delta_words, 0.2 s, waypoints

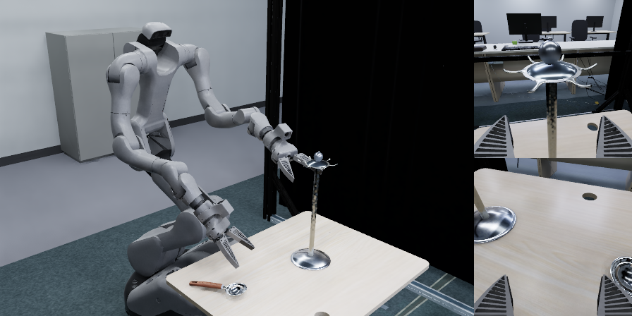R 25 906 1461, 66 69 -31, -43 1 -90, 119. L 250 639 1576, 51 34 -79, -84 0 -54, 119. Base. Camera 970, 0 34 94, 100 0 0

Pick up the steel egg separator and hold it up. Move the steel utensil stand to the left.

R left 59 down 16 near 53 ccw 3 tipleft 1 L right 0 tipaway 0 B500500500
